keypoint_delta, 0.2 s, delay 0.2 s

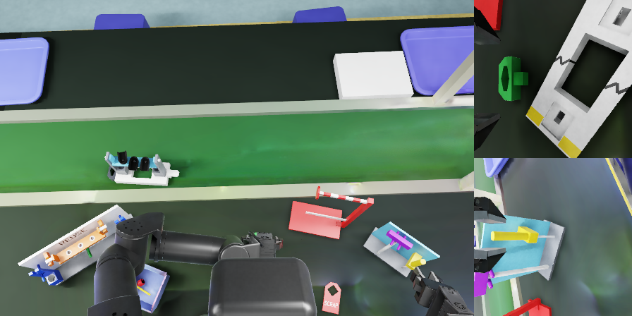R 496 1072 91, 18 81 55, -95 0 31, 34. L 60 1210 215, 3 93 36, -100 0 6, 86. Camera 1252, -2 92 38, 100 2 0

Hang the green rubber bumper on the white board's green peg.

R500500500504500498496500501 L501518506504500499495500499
